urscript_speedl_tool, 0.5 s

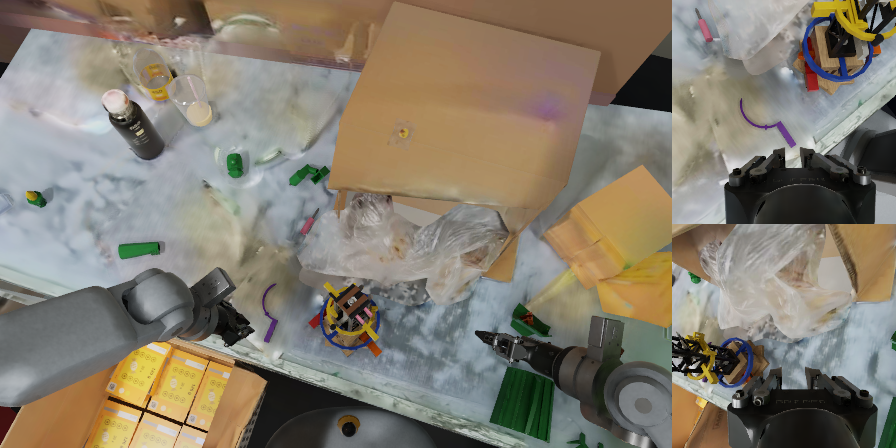R 269 957 139, -45 80 40, 86 50 -3, 28. L -169 1035 165, 30 95 6, 57 -13 -81, 18. Camera 1158, 0 94 34, 100 0 0

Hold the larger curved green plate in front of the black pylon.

speedl(in_tool([-0.060, 0.105, -0.035, -0.44, -0.33, 0.31]), a=5) # right
rq_move(182) # right
speedl(in_tool([-0.003, 0.007, 0.050, 0.23, -0.25, -0.58]), a=5) # left
rq_move(211) # left
